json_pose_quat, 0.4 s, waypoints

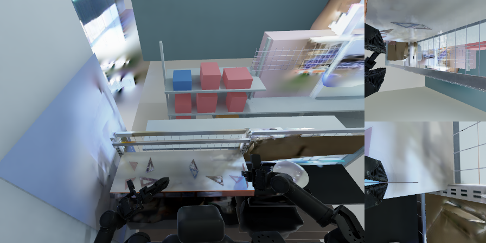R 454 -350 27, 58 -4 -82, -6 -100 1, 2. L 366 141 124, 57 -82 0, 0 0 100, 26. Camera -51 34 1037, 70 2 -72, 0 -100 -3
{"right": {"position": [0.454, -0.350, 0.027], "rotation": [0.014, 0.952, -0.027, 0.303], "gripper": 0.002}, "left": {"position": [0.366, 0.141, 0.124], "rotation": [0.675, 0.674, 0.214, 0.210], "gripper": 0.026}}

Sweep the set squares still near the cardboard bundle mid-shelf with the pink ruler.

{"right": {"position": [0.453, -0.274, 0.024], "rotation": [0.005, 0.954, 0.005, 0.301], "gripper": 0.000}}
